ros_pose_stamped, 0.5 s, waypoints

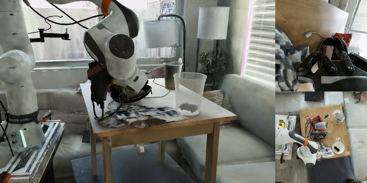R 396 -45 50, -1 79 -61, -17 60 78, 46. Camera 389 -972 327, 8 95 -29, 100 -8 0
pose: {position: {x: 0.3961, y: -0.0449, z: 0.0501}, orientation: {x: -0.079, y: 0.894, z: 0.441, w: 0.032}}
gripper: {position: 0.0461}

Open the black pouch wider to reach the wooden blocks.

pose: {position: {x: 0.3940, y: -0.0444, z: 0.0498}, orientation: {x: -0.070, y: 0.898, z: 0.434, w: 0.020}}
gripper: {position: 0.0771}
